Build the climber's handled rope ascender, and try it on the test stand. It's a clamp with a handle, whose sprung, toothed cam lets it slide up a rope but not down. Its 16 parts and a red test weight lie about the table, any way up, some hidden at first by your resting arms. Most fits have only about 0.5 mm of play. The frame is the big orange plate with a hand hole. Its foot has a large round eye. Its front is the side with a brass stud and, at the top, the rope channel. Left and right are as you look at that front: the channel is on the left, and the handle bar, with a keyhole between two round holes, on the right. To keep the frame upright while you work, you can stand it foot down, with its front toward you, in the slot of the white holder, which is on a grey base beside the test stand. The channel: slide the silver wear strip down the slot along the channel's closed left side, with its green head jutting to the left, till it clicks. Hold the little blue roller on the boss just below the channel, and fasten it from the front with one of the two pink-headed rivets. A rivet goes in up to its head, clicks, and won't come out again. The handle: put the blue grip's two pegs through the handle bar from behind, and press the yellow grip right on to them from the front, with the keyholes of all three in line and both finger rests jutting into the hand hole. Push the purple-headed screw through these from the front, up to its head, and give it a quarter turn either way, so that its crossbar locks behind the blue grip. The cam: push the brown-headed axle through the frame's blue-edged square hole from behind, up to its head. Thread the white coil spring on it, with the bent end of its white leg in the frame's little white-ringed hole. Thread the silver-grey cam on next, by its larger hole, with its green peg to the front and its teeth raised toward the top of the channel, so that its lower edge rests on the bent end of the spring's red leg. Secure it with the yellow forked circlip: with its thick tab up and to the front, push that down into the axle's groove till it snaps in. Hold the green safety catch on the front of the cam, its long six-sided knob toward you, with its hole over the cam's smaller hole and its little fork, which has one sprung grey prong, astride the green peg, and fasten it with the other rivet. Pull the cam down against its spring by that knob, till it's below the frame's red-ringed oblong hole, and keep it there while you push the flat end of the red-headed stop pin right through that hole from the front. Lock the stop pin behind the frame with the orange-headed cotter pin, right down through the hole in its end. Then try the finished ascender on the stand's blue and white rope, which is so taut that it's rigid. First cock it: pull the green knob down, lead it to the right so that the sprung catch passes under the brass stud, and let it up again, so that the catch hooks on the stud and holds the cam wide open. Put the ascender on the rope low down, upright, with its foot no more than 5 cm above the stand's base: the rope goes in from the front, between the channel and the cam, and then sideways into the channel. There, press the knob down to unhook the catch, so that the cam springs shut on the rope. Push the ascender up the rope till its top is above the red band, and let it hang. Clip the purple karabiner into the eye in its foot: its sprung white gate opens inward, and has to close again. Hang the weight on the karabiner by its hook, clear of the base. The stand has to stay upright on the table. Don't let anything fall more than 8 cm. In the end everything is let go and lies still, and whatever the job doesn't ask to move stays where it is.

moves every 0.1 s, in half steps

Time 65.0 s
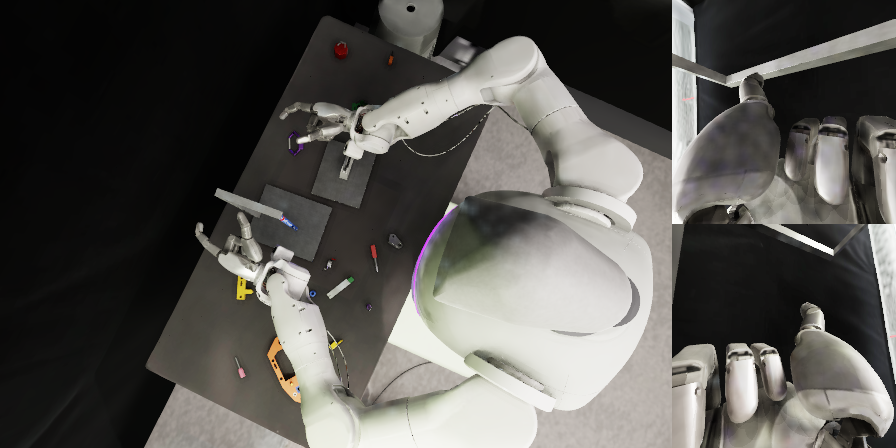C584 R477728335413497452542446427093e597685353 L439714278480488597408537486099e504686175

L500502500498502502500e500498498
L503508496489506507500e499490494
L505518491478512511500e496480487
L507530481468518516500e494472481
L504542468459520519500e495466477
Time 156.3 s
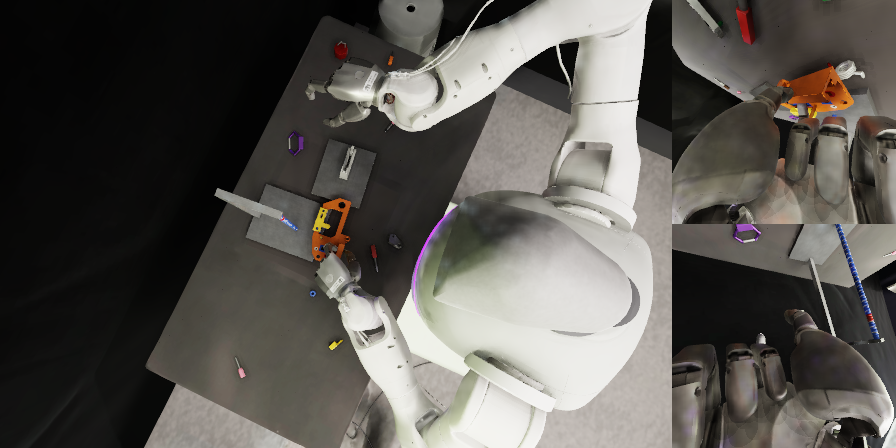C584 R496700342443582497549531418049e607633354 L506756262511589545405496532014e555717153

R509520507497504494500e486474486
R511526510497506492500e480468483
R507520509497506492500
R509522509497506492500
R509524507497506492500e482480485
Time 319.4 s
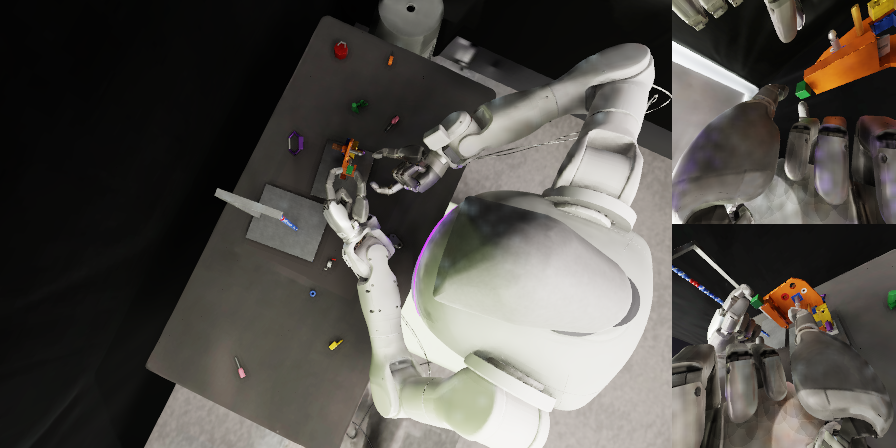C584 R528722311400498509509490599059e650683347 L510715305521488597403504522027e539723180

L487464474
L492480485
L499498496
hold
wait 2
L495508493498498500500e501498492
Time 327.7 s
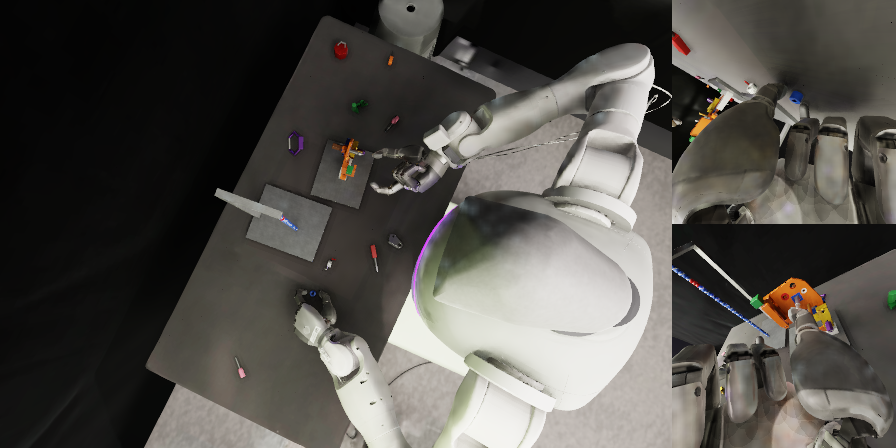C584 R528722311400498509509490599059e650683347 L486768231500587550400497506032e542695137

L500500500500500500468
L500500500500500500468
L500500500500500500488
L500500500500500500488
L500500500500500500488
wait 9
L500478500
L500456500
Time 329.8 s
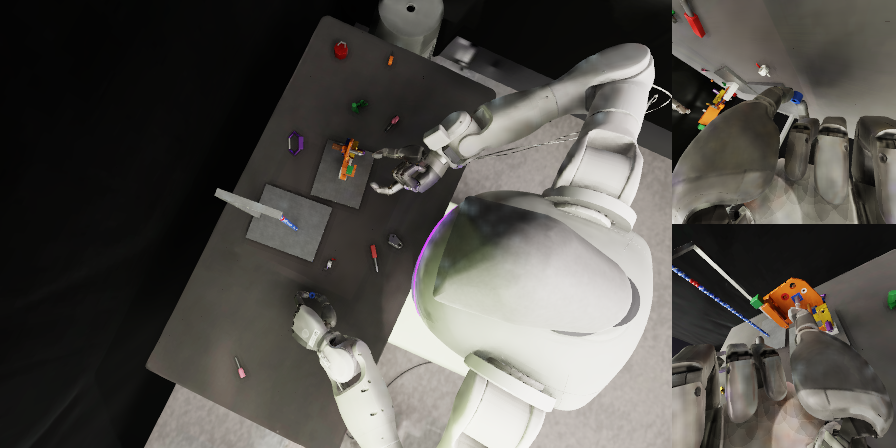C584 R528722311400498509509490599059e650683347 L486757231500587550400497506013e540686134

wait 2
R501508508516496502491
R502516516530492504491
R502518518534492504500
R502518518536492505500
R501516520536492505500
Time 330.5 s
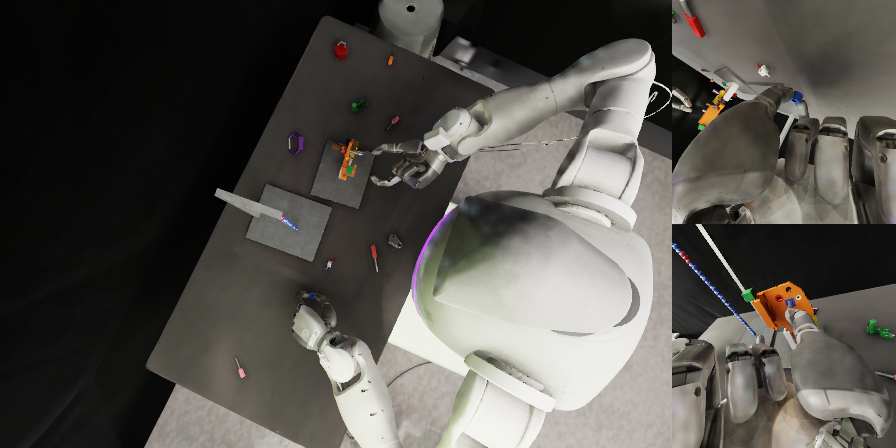C584 R529727314400493500503463593052e649681349 L486757231500587550400497506013e540687134

R501516520534490504500
R501516520534490504500
R503516521536490505500
R503516521536490505500
R503516521534490504500
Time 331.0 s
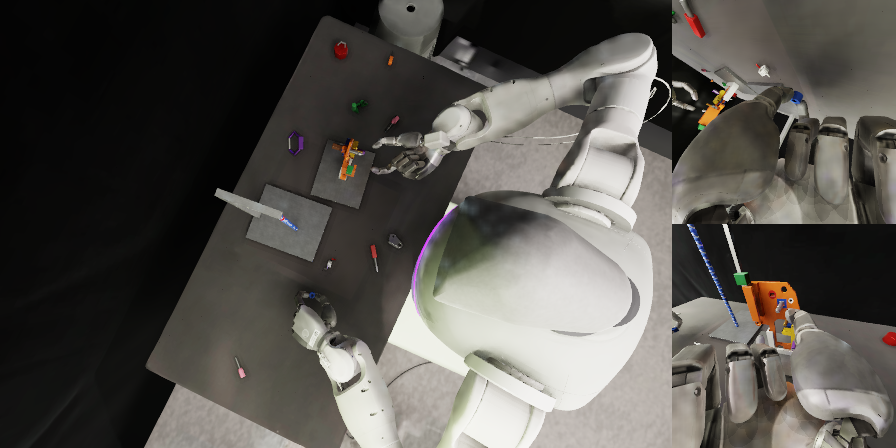C584 R530732320401490487497434575052e648679350 L486757231500587550400497506013e540687134

R503516523534490504500
R503516523536490503500
R503514523534490502500e491484509
R505514523534488502500e491482509
R502508514520494503500
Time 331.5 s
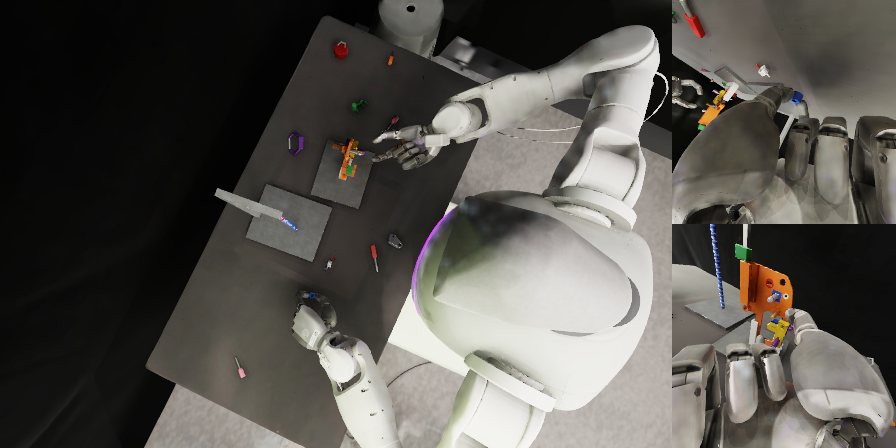C584 R531736325403493475493414551052e647676352 L486757231500587550400497506013e540687134

R502508514518494502500
R505512521530490502500
R504508515520494501500
R502508514518494500500
R505512521528488502500
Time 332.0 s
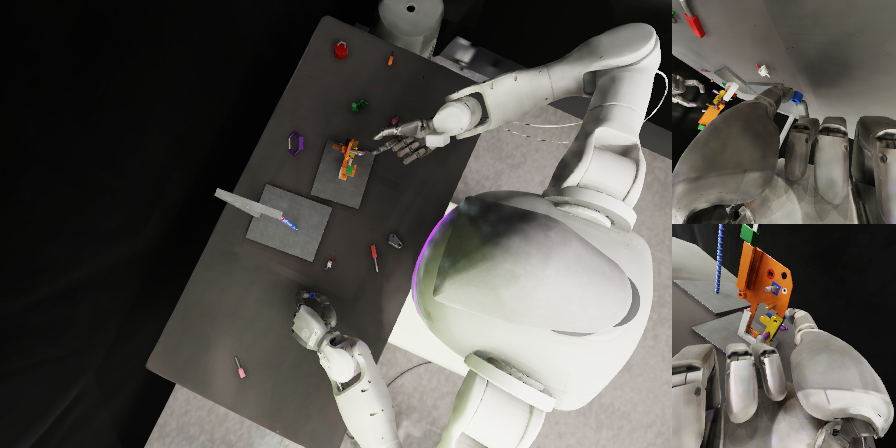C584 R532739330406498467491405531052e646675352 L486757231500587550400497506013e540687134

R504508515520492501500
R504508515520492501500
R505512521528490502500
R504508515520492501500
R504506517520492501500
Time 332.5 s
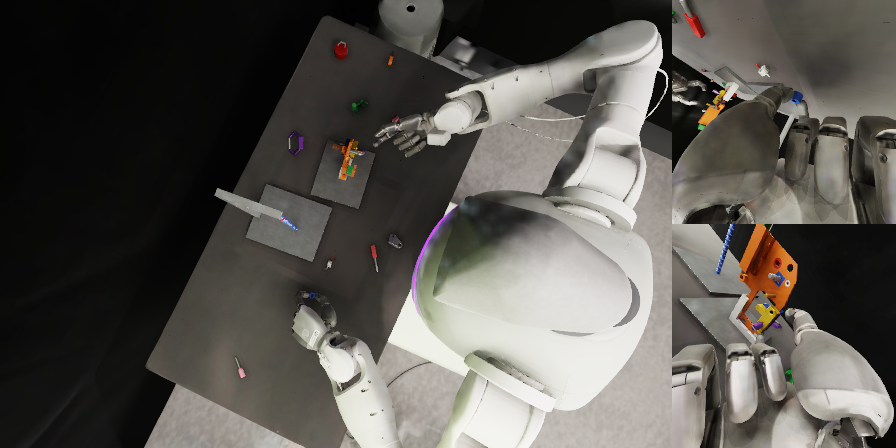C584 R533742333408504461491401512052e646674353 L486757231500587550400497506013e540687134

R507510523528488502500
R504508517520492501500
R504506515518492500500
R507510521526490499500
R506508517520492499500
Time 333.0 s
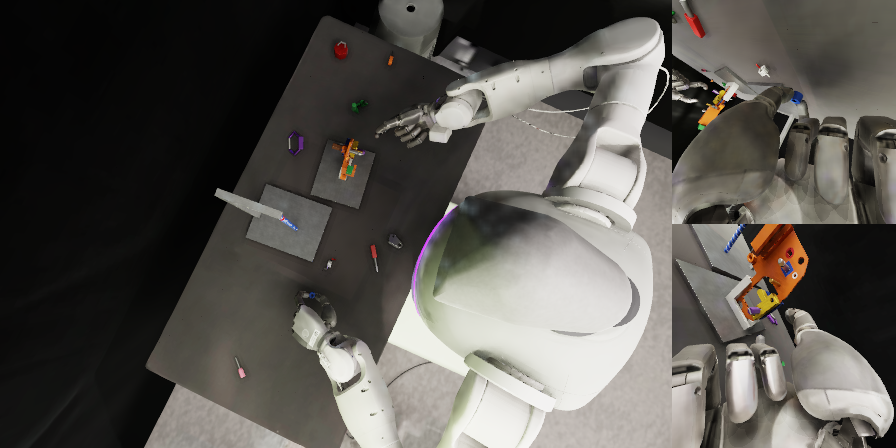C584 R535744339412513454491401488052e646672353 L486757231500587550400497506013e540687134

R506506519520492499500
R507508523526488499500
R506508517520490501500
R506508517518492500500
R509508523524490499500
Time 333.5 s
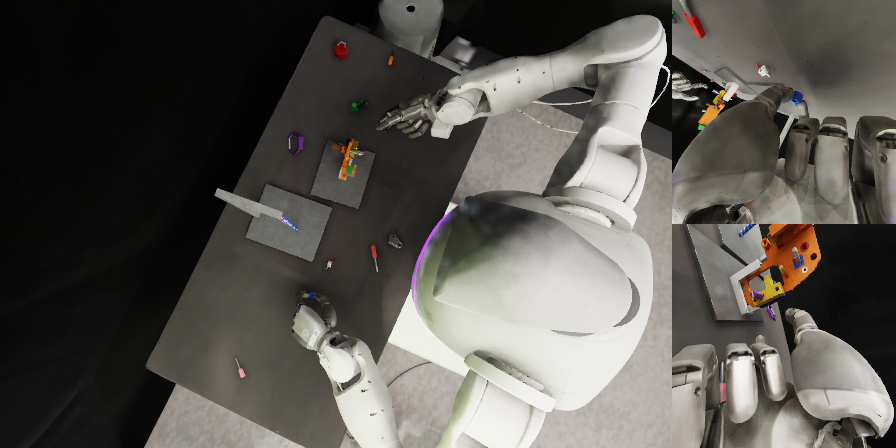C584 R537747345417525450493406466052e646671353 L486757231500587550400497506013e540687134

R508506519522490499500
R506506519520490499500
R509508523525488497500
R508506519520490499500
R506504519522488501500
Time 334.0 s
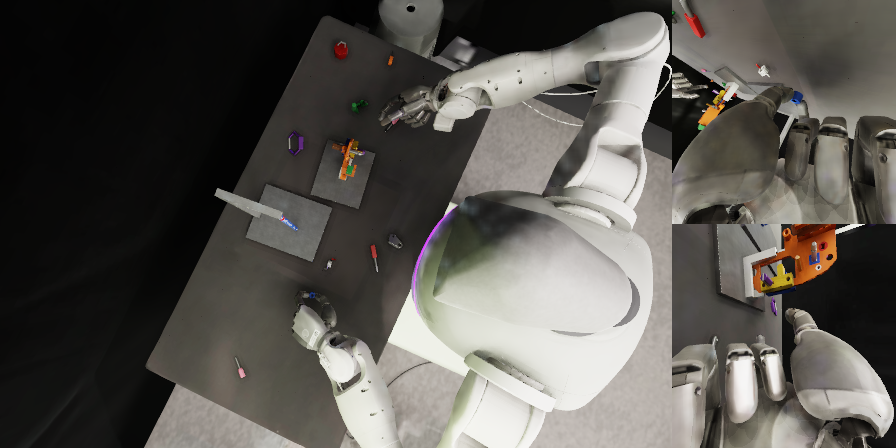C584 R539749351423536448496416446052e645669354 L486757231500587550400497506013e540687134

R503504521530484502500
R504502519532482504500
R502502514530482504500
R502502512530480504500
R502502512530480504500
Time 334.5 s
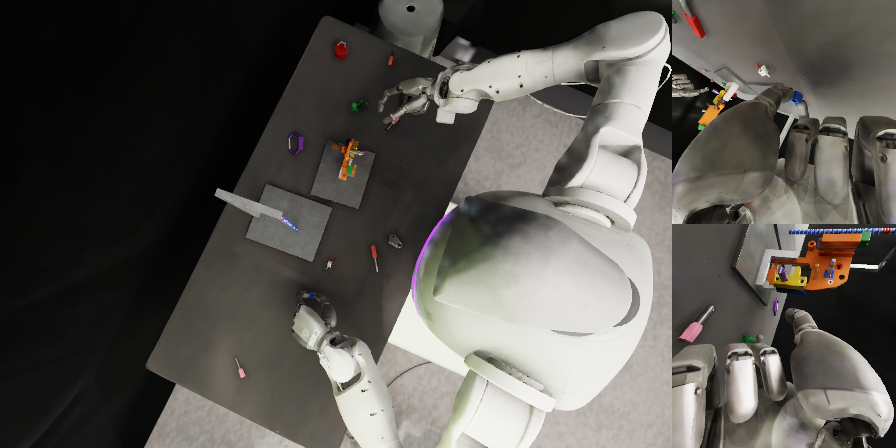C584 R540750356431550448511435425052e645669354 L486757231500587550400497506013e540687134

R504504513528478504500
R505504511528478504500
R505504509530478502500
R505504509528478502500
R507506509528478502500
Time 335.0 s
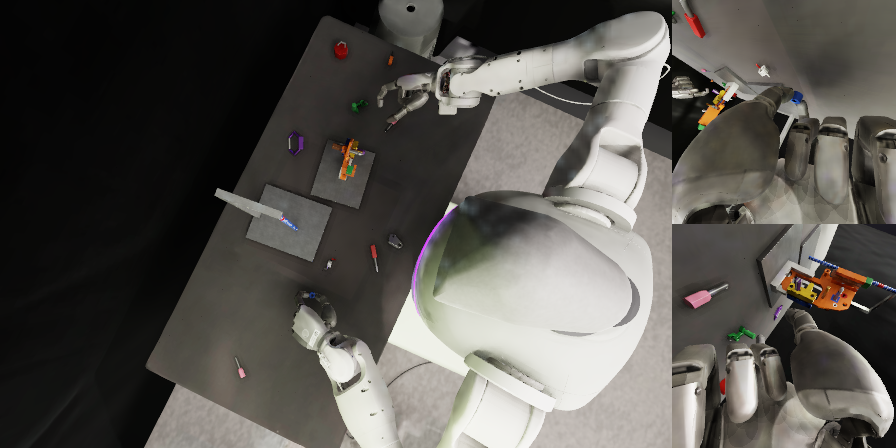C584 R541751359441562449530458414052e645669354 L486757231500587550400497506013e540687134

R509508507528476502500
R511508508526476499500
R511508508526476499500
R513510508526476499500
R515512506525476497500
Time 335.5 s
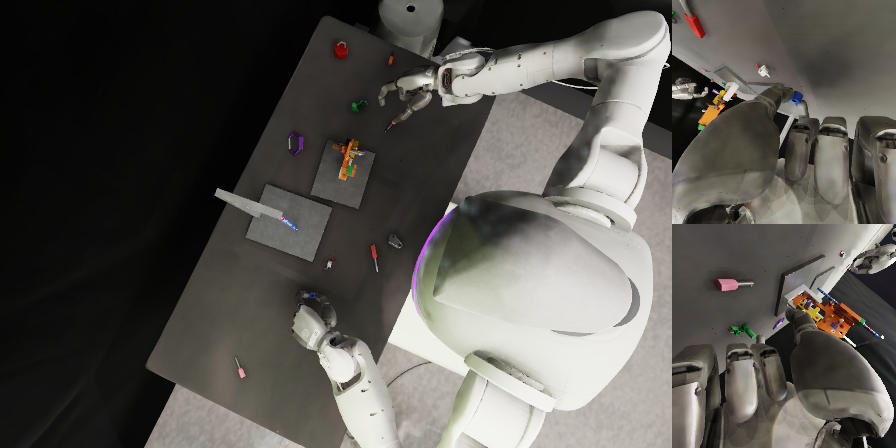C584 R544753362452575455550480415052e645668354 L486757231500587550400497506013e540687134

R510508503514486498500
R507506505512488500500
R509508505516484498500
R512508504514484498500
R508506503508490499500
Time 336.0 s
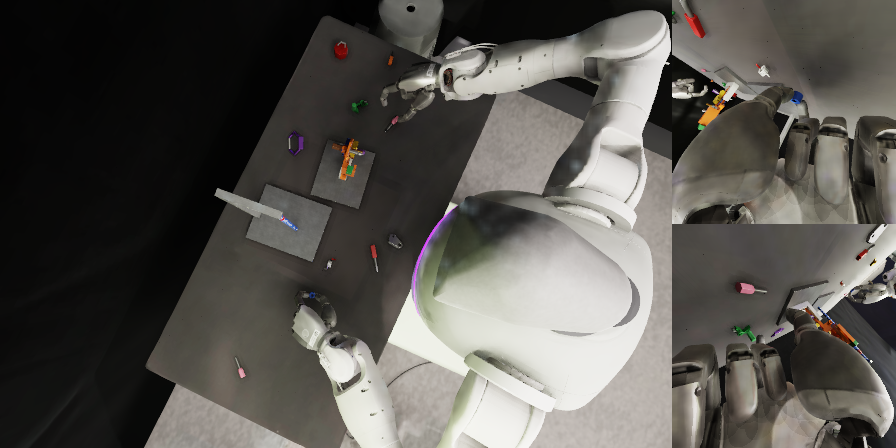C584 R547755363459581459560490421052e645668354 L486757231500587550400497506013e540687134

R506506503508492497500
R508506503510490497500
R508506503508492499500
R508506503508492499500
R508506503508492497500
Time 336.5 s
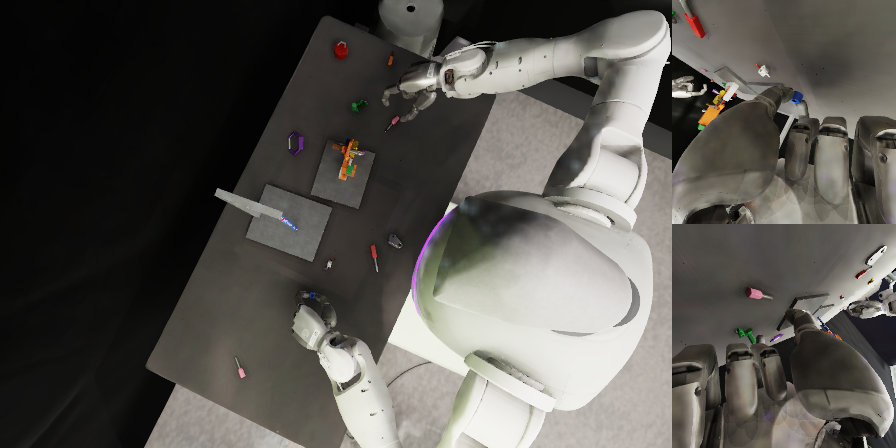C584 R548757364463585462566495425052e645668354 L486757231500587550400497506013e540687134

R506504503506492497500
hold
R504502503502496500500
R506504503504496501500
R504504501506496499500
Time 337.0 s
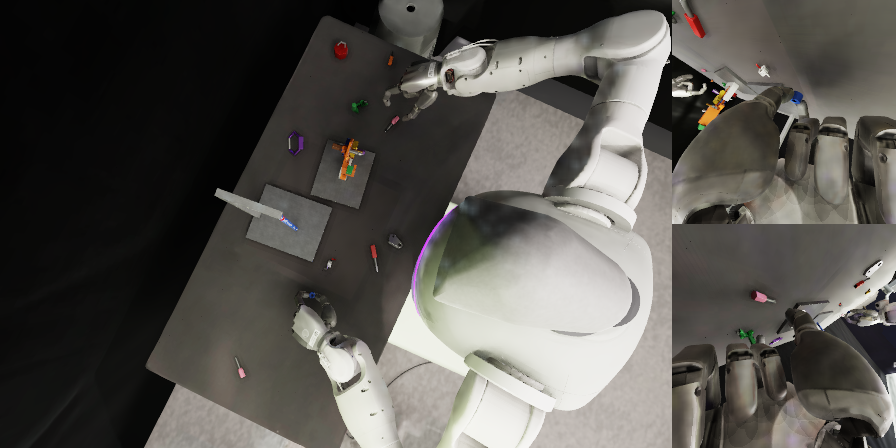C584 R550757365466587465570498428052e645668354 L486757231500587550400497506013e540687134

R506504501506494497500
R506504503506494499500
R506504503504494499500
R506504503504494499500
R506504503506494499500
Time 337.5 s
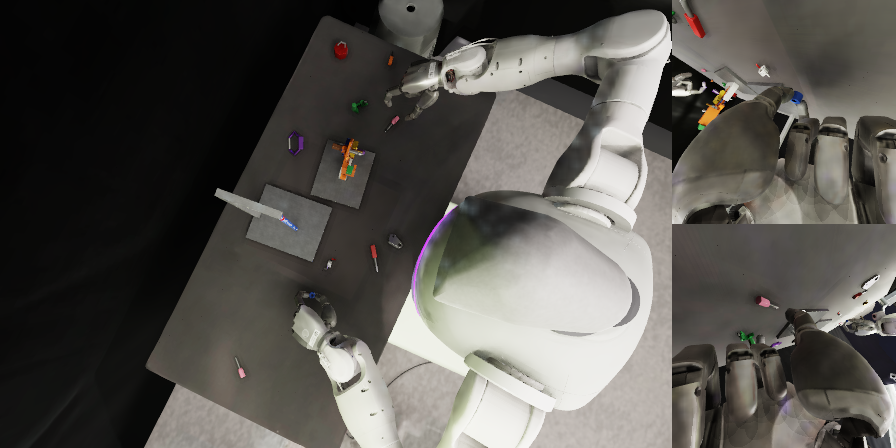C584 R551758365470590468574500432052e645668354 L486757231500587550400497506013e540687134

R504504503506494499500
R504502501
hold
hold
hold
hold
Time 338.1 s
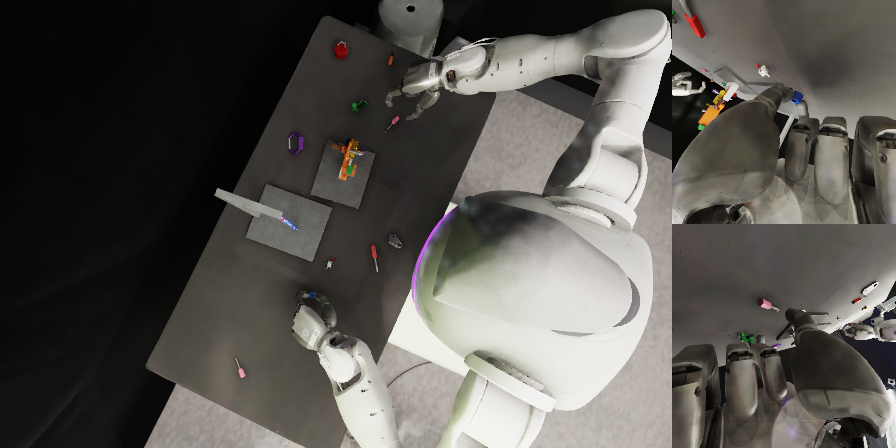C584 R552759366471590469575501434052e645668354 L486757231500587550400497506013e540687134

R498510498500500500477
R496520497500500498477
R497522496500500498492
R499518496
R498516498
